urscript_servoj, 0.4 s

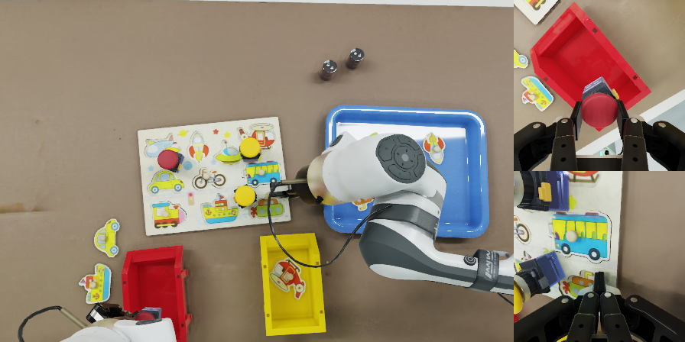R joints -47 73 83 -119 -66 126 58, 496 -65 19, -5 42 -91, 10 -90 -43, 1. L joints -34 -35 -14 -153 -8 119 -1, 263 175 147, -1 1 -100, -58 -81 0, 40. Camera 423 -11 867, 14 0 -99, 0 -100 1
servoj([-0.8272, 1.2826, 1.4448, -2.0745, -1.1461, 2.1924, 1.0119]) # right
rq_move(253) # right
servoj([-0.5961, -0.6024, -0.2368, -2.6683, -0.1366, 2.0801, -0.0115]) # left
rq_move(140) # left

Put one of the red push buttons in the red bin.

servoj([-0.8133, 1.2894, 1.4128, -2.0733, -1.1751, 2.2154, 1.0175]) # right
rq_move(254) # right
servoj([-0.5994, -0.6006, -0.2663, -2.7472, -0.1588, 2.1806, -0.0440]) # left
rq_move(254) # left
